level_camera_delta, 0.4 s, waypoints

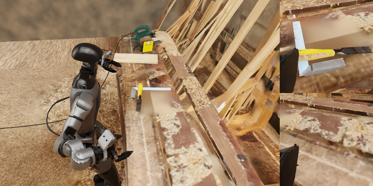R -58 618 500, 80 24 56, 56 7 -83, 80. L -143 635 1123, 92 29 -27, -27 -5 -96, 80. Camera 829, 0 59 80, 100 0 0

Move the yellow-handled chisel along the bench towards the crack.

L513509499506506503474
